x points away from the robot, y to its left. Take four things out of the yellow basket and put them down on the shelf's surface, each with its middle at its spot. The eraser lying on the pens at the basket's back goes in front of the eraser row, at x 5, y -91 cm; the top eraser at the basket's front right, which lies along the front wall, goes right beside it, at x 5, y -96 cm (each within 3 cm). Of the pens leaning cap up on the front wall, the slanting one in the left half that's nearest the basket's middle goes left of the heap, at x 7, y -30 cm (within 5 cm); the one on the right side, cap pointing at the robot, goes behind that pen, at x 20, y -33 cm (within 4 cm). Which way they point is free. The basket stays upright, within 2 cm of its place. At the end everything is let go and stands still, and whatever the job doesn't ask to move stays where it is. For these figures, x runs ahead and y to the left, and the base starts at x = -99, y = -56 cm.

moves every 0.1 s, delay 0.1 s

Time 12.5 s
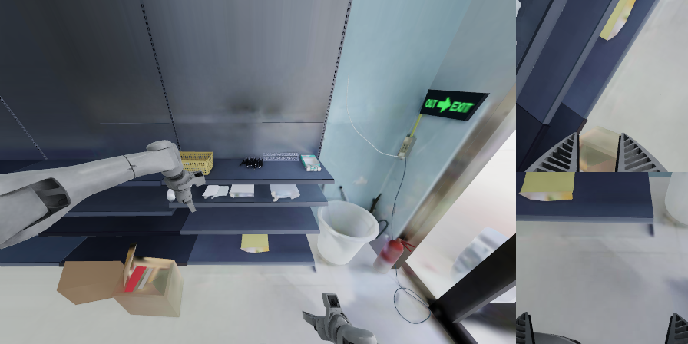C530 R562722319502587550600498500119e550606205 L411638395493596529552528419035e392536297 E500530

L420452459495481499500e481462469
L434458457496481496500e482469466
L449466455496483493500e484476466
L462473457497484492500e486482468
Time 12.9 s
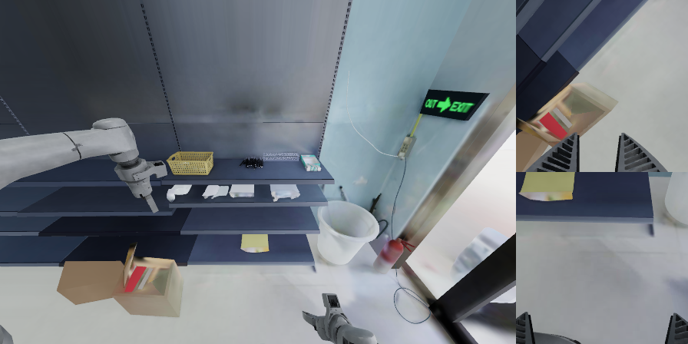C530 R562722319502587550600498500119e550606205 L381623376490598516571519432035e385521285 E500530

L473478460498486491500e488487470
L483483465498488491500e491492473
L490486472499489492500e493495478
L493491478499492493500e494497483
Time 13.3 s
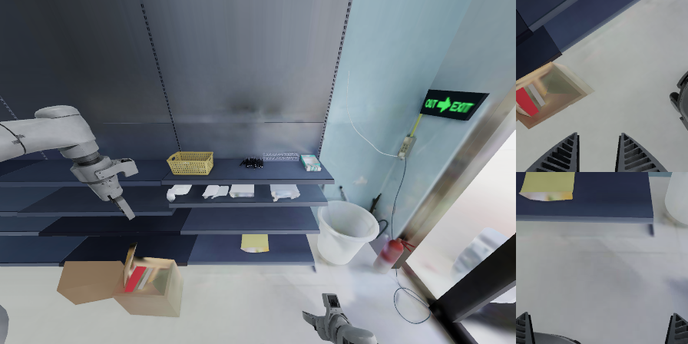C530 R562722319502587550600498500119e550606205 L372616360499599510584506446035e380517274 E500530

L498494485500494494500e496499487
L499496492500497496500e498500492
L500498496e499500497
hold
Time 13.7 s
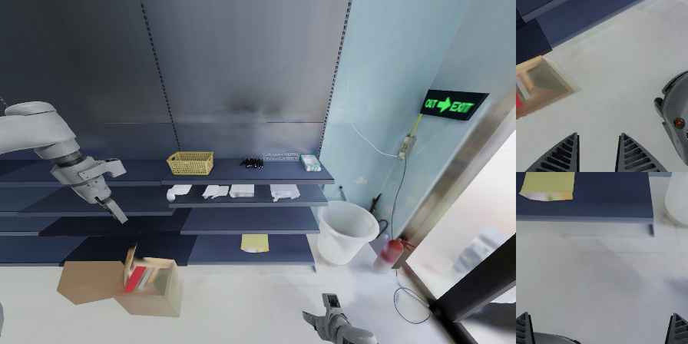C530 R562722319502587550600498500119e550606205 L371615354505599509588500452035e379516269 E500530

hold
hold
hold
B505502499
B509504497
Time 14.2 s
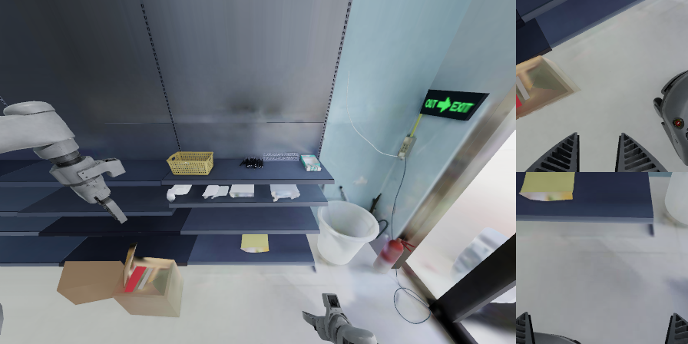C530 R562722319502587550600498500119e550606206 L370614354506599509588500452035e379516270 E500530

B514506496
B517508496
B519510495
B519510495
